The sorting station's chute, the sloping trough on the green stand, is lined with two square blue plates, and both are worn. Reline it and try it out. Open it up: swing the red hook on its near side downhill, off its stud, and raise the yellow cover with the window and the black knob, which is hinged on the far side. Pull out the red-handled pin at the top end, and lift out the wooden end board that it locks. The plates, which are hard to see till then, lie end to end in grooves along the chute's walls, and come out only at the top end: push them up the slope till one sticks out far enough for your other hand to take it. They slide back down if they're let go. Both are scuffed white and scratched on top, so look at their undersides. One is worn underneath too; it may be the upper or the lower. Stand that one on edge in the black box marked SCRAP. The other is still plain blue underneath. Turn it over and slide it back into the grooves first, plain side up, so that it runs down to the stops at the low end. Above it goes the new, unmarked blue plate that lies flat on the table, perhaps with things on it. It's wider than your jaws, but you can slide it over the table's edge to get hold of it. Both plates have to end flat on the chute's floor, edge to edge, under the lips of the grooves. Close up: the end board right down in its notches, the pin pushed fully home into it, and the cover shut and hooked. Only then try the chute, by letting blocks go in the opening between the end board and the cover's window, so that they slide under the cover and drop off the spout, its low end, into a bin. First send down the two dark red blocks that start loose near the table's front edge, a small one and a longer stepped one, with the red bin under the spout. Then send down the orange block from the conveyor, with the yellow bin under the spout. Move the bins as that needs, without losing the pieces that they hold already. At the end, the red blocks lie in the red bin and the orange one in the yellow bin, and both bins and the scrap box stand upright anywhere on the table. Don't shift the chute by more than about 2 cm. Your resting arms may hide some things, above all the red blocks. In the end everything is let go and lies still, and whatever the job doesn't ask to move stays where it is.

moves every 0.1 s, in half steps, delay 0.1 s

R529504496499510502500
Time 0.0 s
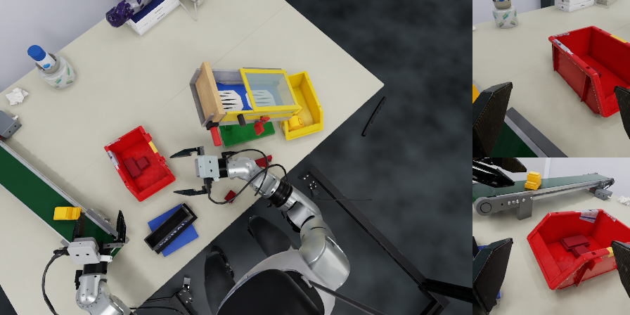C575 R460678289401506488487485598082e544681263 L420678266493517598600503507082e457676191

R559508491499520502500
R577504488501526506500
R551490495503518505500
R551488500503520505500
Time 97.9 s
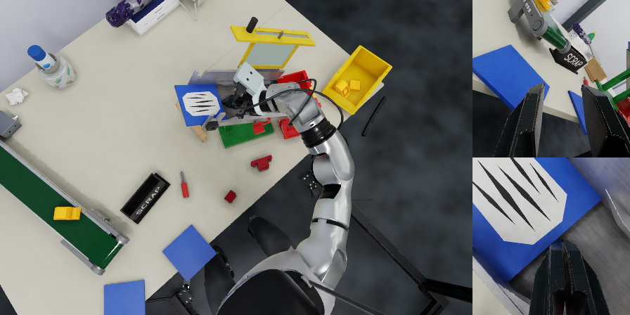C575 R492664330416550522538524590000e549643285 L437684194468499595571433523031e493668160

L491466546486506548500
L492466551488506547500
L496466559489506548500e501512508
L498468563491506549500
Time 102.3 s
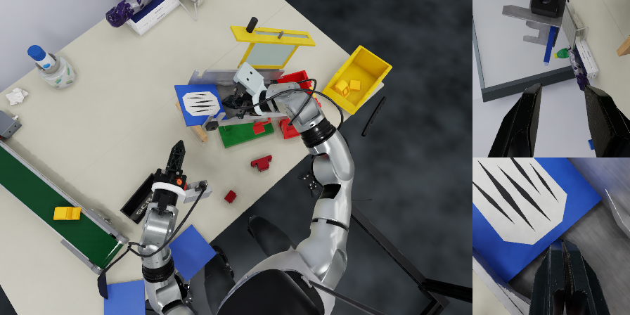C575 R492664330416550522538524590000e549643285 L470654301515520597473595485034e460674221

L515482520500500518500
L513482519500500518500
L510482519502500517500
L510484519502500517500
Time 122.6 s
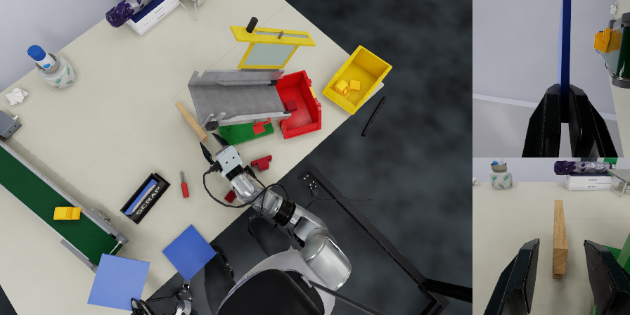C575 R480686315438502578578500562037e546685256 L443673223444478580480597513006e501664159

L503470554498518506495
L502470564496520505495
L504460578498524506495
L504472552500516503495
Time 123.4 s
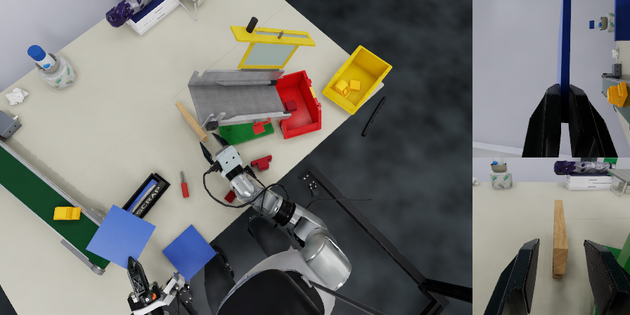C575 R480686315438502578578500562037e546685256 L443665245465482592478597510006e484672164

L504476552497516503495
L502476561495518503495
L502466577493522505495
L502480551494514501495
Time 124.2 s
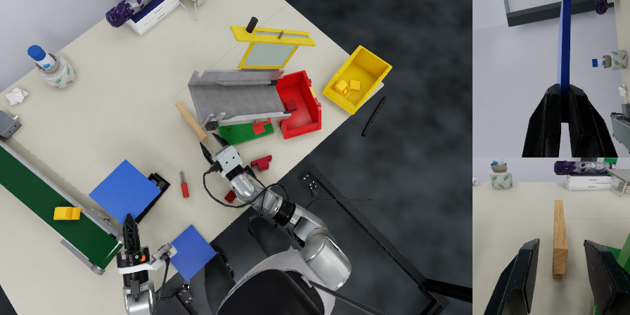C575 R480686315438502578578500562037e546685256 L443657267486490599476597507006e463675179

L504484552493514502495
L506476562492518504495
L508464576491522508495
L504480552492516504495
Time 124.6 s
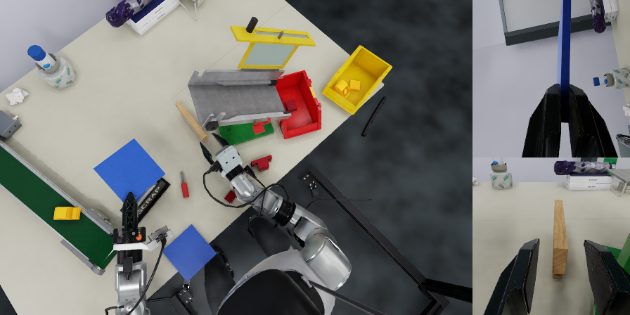C575 R480686315438502578578500562037e546685256 L444654278497496600474597503006e454672189

L507480552490514502495
L509472562491516505495
L511460576491522508495
L507476552492516504495
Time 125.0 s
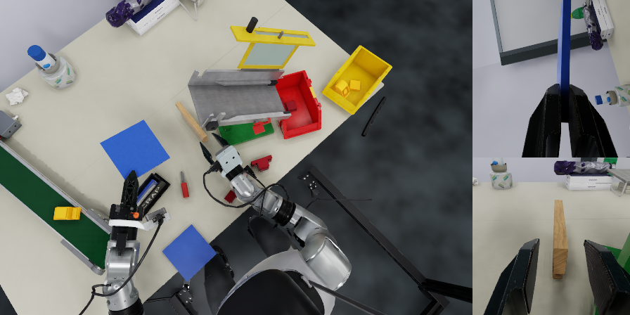C575 R480686315438502578578500562037e546685256 L446651289507504600472596498006e449667200

L509476549489514504495
L517466558489516507495
L521452569491520508495
L524458566487520510495
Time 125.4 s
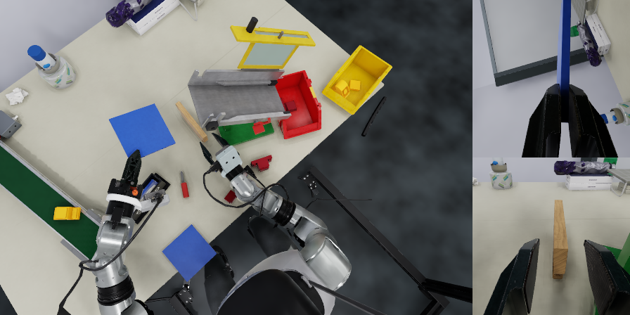C575 R480686315438502578578500562037e546685256 L449648299517514598468594492006e446659212

L523462557485518509495
L525466549487516510495
L514470530493510505495
L515470523496508505495
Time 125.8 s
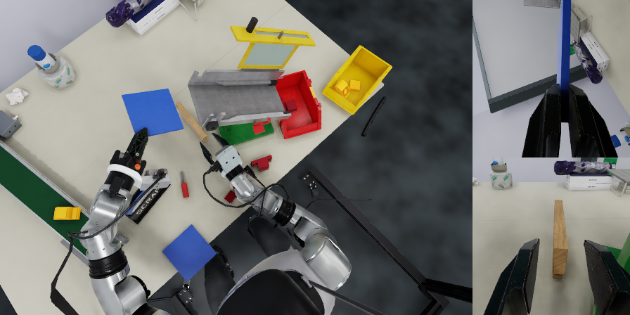C575 R480686315438502578578500562037e546685256 L453646307525526593462591485006e447650223

L519466521498508506495
L525460523501508506495
L517462517502506504495
L517470511
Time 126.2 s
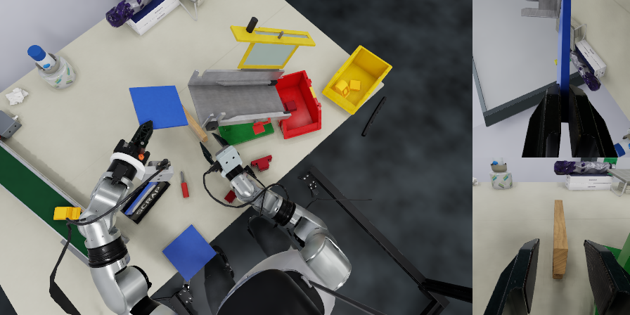C575 R480686315438502578578500562037e546685256 L455645311527531591459589481006e448646227

L516474508506504502495
L519474508509504502495
L519476508509502502495
L519476508509502502495
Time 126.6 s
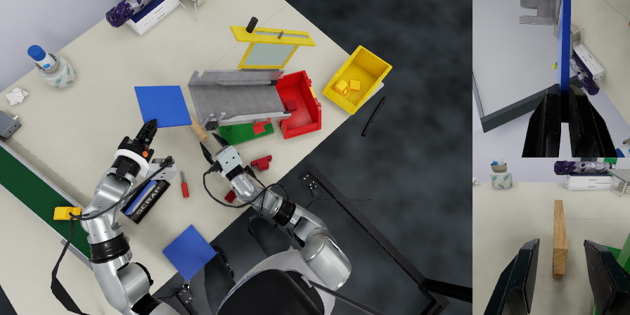C575 R480686315438502578578500562037e546685256 L457647311528533590459589481006e449646229

L515474507509502502495
L509472505509502502495
L506472505509500502495
L506470505509502502495
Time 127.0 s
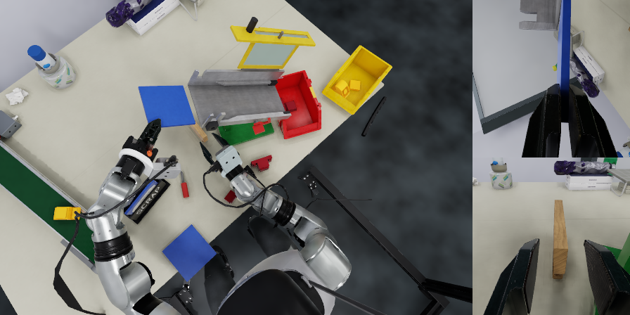C575 R480686315438502578578500562037e546685256 L458647312528533590459589481006e449647229

L505468504509502502495
L505468504509502502495
L506472502509502502495
L503480503
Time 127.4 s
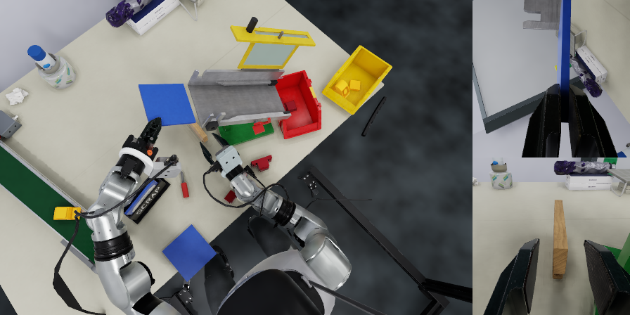C575 R480686315438502578578500562037e546685256 L459645312528531591458589483006e449646229

L502486501
L500492500
hold
hold
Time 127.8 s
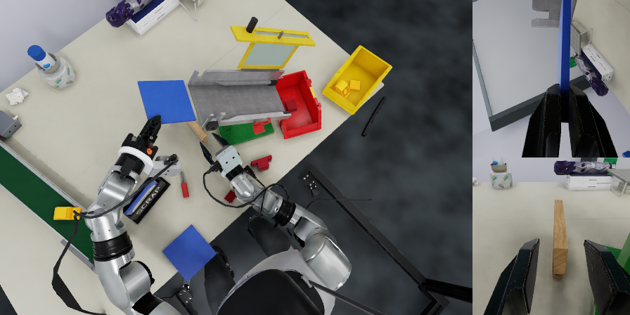C575 R480686315438502578578500562037e546685256 L459644312528529591458589485006e449646229

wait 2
L503504497
L506508492499500502495
L509512489497502503495
L505510491
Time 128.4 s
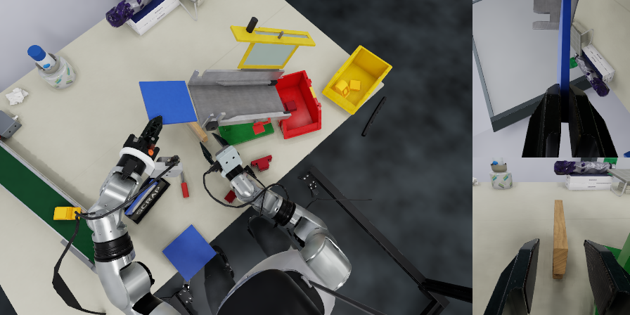C575 R480686315438502578578500562037e546685256 L460644312528530591456589485006e449647229

L507508498
L510512500
L512514502
L512514502
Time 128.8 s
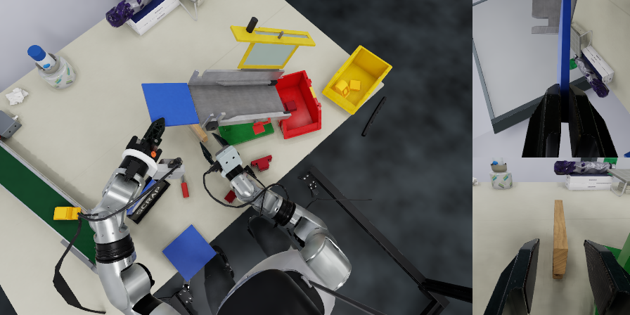C575 R480686315438502578578500562037e546685256 L462645311529529591456589485006e449648229

L512514502497500503495
L510516503
L513518503
L513520506
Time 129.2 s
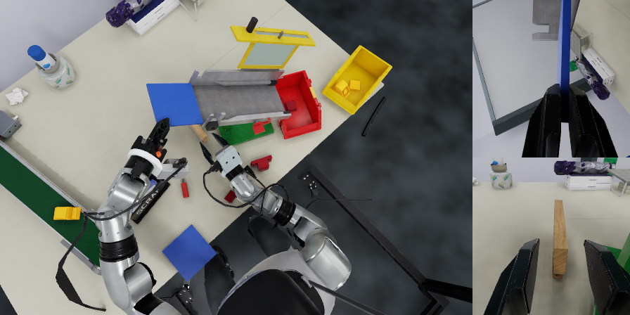C575 R480686315438502578578500562037e546685256 L464646312529530591455588485006e450649229

L513518506
L512518504
L513518503
L513520503
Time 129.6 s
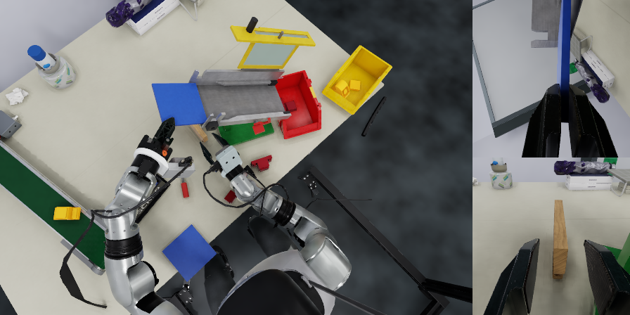C575 R480686315438502578578500562037e546685256 L466647313529530591455588485006e450650229

L515518504
L515518504
L515518504
L510516503
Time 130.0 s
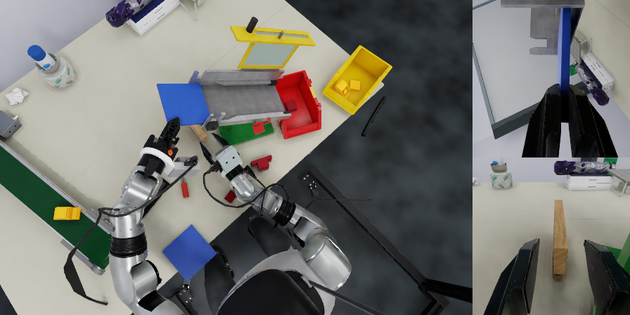C575 R480686315438502578578500562037e546685256 L469649313529530591455588485006e451652230

L510516503
L510518503
L513520503
L515518504
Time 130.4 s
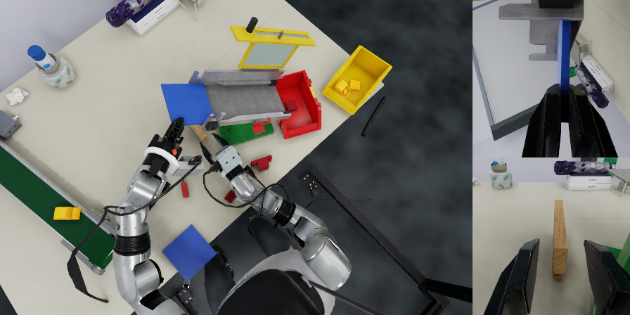C575 R480686315438502578578500562037e546685256 L470650314529530591456588485006e452653231

L515518504
L515518504
L513516503
L515514504
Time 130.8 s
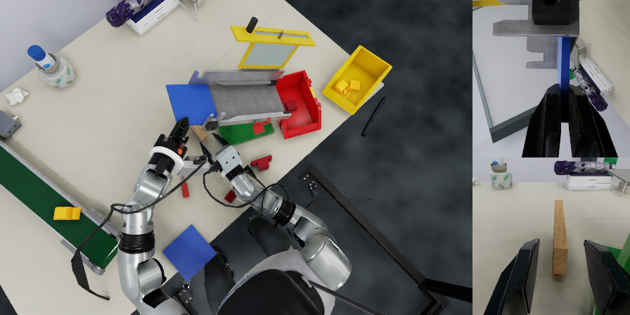C575 R480686315438502578578500562037e546685256 L473652315529530591456588485006e453654231

L516516503
L515518504
L516516503
L517516504
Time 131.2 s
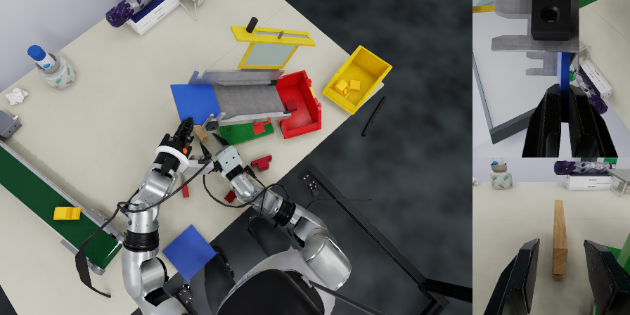C575 R480686315438502578578500562037e546685256 L475653316529530591456588485006e454655232

L515516504498500499495
L513514503
L509512502
L506510499
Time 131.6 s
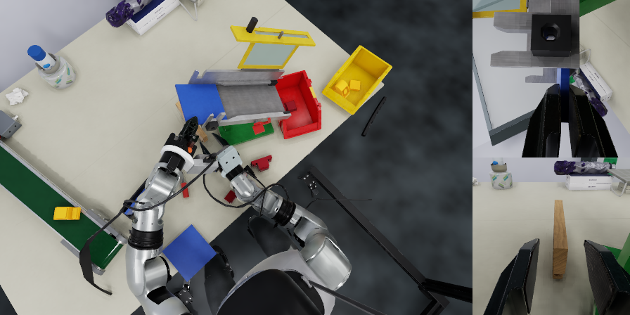C575 R480686315438502578578500562037e546685256 L477655316529530591456589485006e455656232

L503510500
L503508500
L503508500
L503508500
L503508500
L501506498
L501506498
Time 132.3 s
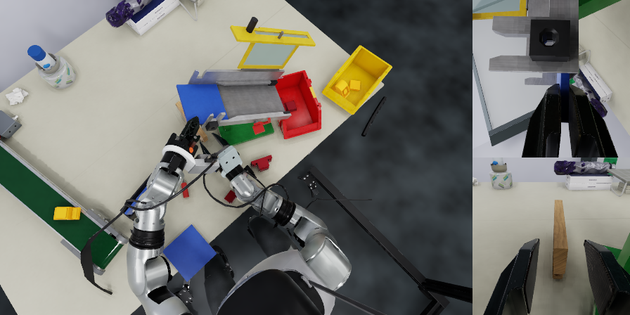C575 R480686315438502578578500562037e546685256 L477655316529530591457589485006e455656233

L501504498
L500504500
L500504500
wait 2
L500502500500500500525
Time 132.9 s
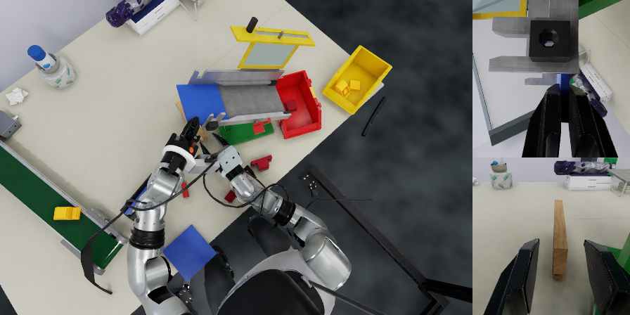C575 R480686315438502578578500562037e546685256 L477655316529530591457589485006e455656233

L500502500500500500525
L497498500501498498518
L497494500
L499494502
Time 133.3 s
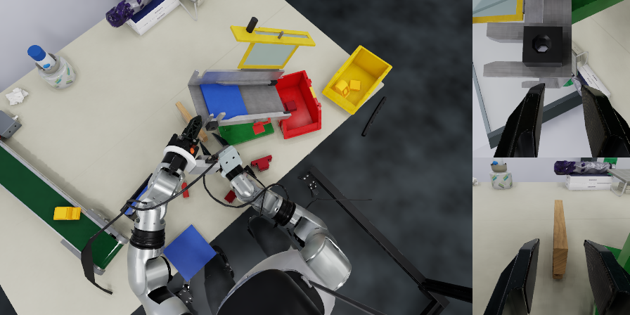C575 R480686315438502578578500562037e546685256 L477656316529531591456588484029e455656232

L500496500
hold
L490490471
L480484445
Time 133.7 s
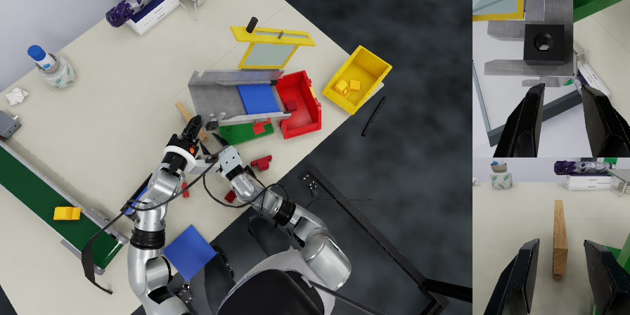C575 R480686315438502578578500562037e546685256 L477656315528531591456588484029e455657231

L484484450
L500492456505504494500
L495508455505502491500
L490524440507502488500
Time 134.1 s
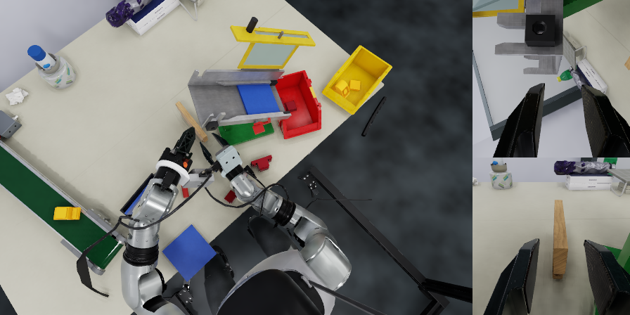C575 R480686315438502578578500562037e546685256 L473657306527530591457589484029e451661223

L493522432511502486500
L493526430513502484500
L498512452512502489500
L498510452510500490500
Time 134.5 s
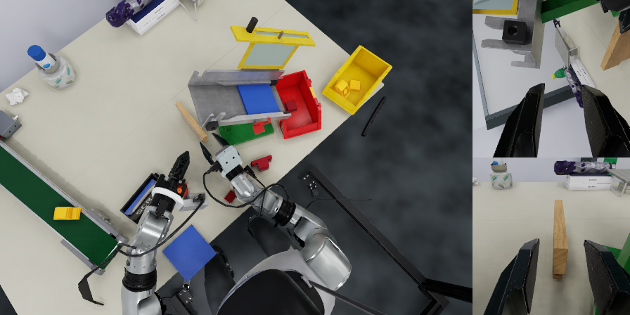C575 R480686315438502578578500562037e546685256 L471662295529523593465593488029e451669210

L497518441510500490500
L493528427509498489500
L498514449509500495500
L500510449509500495500
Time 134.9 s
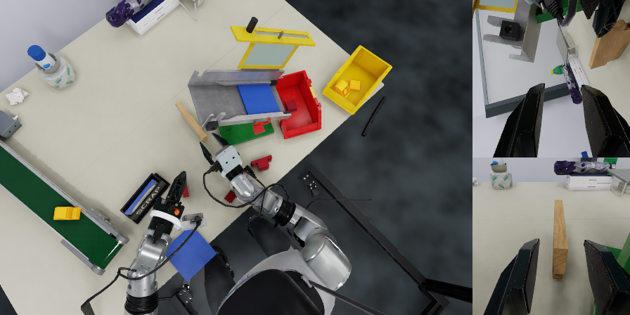C575 R480686315438502578578500562037e546685256 L469667284529517594471595491029e453672197

L501518439509498492500
L499528425507498488500
L502514447508500494500
L502510447507500495500
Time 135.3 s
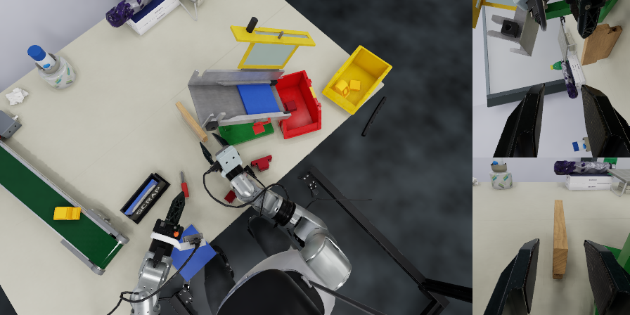C575 R480686315438502578578500562037e546685256 L468671274527512595477597494029e457673185

L502516437506498492500
L502526422505496491500
L505514447505498494500
L506512445505498494500
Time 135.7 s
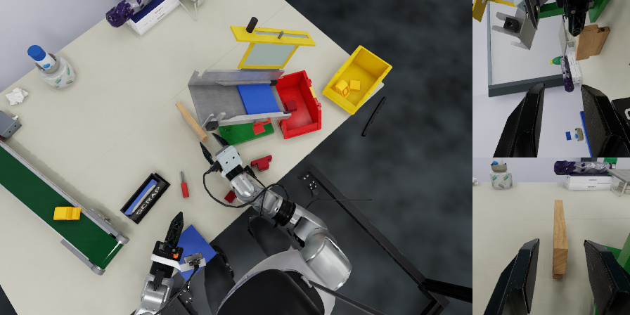C575 R480686315438502578578500562037e546685256 L468675263524509597480598496029e462670173

L506516435505496491500
L506528420502496491500
L506514445504498495500
L507514447504498495500
